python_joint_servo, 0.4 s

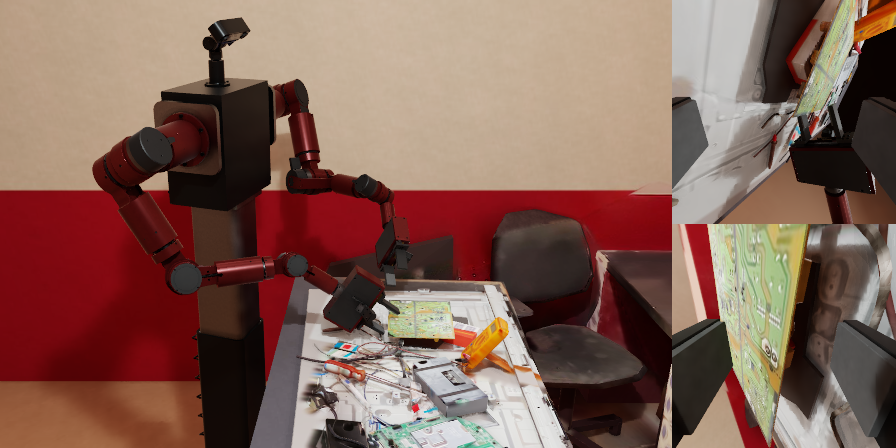R joints 122 -93 48 63 -1 -37 -66, 566 -202 74, 75 34 -57, -52 -24 -82, 55. L joints -111 -113 119 -67 -26 50 -62, 531 9 107, 35 -76 -55, 45 -38 81, 78. Camera 990 -1736 911, -32 88 -34, 94 34 0
right.servo_j([2.127, -1.629, 0.834, 1.103, -0.019, -0.646, -1.149])
right.gripper.move(0.055)
left.servo_j([-1.943, -1.967, 2.070, -1.167, -0.462, 0.865, -1.081])
left.gripper.move(0.078)

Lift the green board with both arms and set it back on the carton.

right.servo_j([2.177, -1.663, 0.829, 0.991, -0.014, -0.594, -1.142])
